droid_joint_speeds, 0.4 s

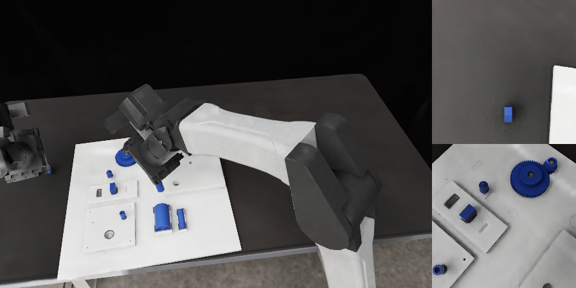R joints 43 112 92 -36 1 0, 348 67 116, 43 37 -82, 67 -74 1, 13. L joints 12 100 64 -10 0 0, 429 345 84, 69 15 -71, 21 -98 0, 34. Camera -117 0 707, 68 -9 -73, -14 -99 -1

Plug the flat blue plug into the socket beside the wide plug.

[0.21, 0.19, 0.29, -0.17, -0.02, 0.00, 1.00, 0.00, 0.00, 0.00, 0.00, 0.00, 0.00, 0.54]
